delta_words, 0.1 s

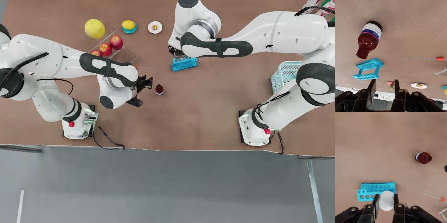R 67 910 548, 0 100 1, -97 0 -25, 28. L -113 1028 473, 41 66 63, -90 19 39, 36. Camera 1177, 0 96 26, 100 0 0

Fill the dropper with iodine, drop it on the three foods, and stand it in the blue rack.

R right 21 up 20 away 16 cw 3 close 27 L left 12 up 8 away 18 tipnear 5 ccw 8 open 1
